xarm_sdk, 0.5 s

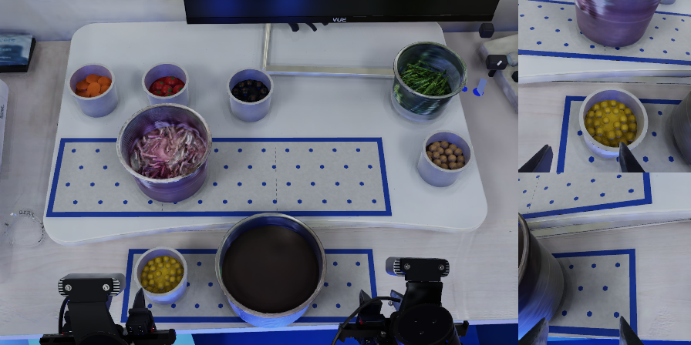R 254 -177 72, 77 21 -61, 6 -96 -26, 44. L 259 168 77, 87 -10 -48, -2 -99 16, 43. Camera -2 -2 857, 50 -2 -86, -2 -100 1
right.set_servo_cartesian([254.0, -176.6, 71.6, -157.1, -48.7, -14.1])
right.set_gripper_position(422)
left.set_servo_cartesian([258.8, 168.4, 76.5, 161.6, -59.5, 14.5])
left.set_gripper_position(412)

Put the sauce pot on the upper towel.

right.set_servo_cartesian([265.7, -133.0, 81.1, -154.9, -35.9, -15.6])
right.set_gripper_position(410)
left.set_servo_cartesian([270.0, 97.7, 83.8, 151.7, -49.6, 21.1])
left.set_gripper_position(405)
